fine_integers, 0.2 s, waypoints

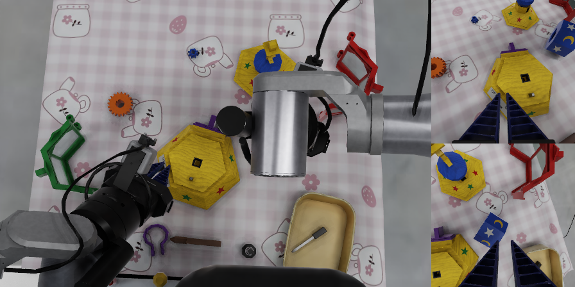R 361 -117 136, 25 -22 -94, -34 -93 13, 21. L 308 114 79, 61 -39 -69, -46 -88 8, 11. Camera 162 15 968, 21 1 -98, 3 -100 0
36091,-11692,13614,28885,-4809,4229,2051,30848,11391,7927,26027,-5914,10763,1140

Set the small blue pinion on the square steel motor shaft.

35491,-13277,14270,29203,-4603,4905,2164,33430,10963,8265,26530,-5331,10607,2004
